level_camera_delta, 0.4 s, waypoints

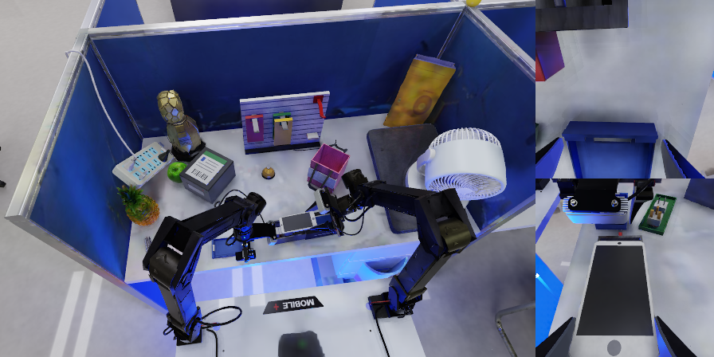R 141 855 420, -84 52 -14, -17 0 99, 58. L -75 922 363, 0 100 0, 13 1 -99, 76. Camera 939, 0 83 56, 100 0 0

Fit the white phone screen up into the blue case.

R500500500500500500459 L500500501500500500447
